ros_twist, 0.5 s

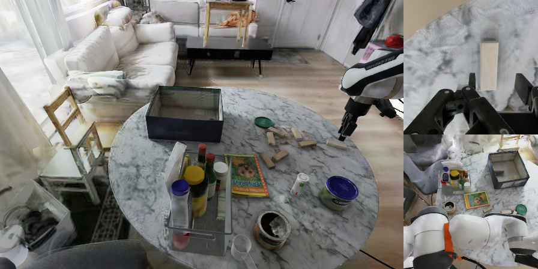R 528 -457 62, -2 0 -100, -42 91 1, 53. Camera 369 454 597, 59 -51 -63, -63 -78 5

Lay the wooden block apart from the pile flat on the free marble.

twist: {linear: {x: 0.002, y: -0.004, z: -0.060}, angular: {x: 0.00, y: 0.01, z: 0.01}}
gripper: {position: 0.053}
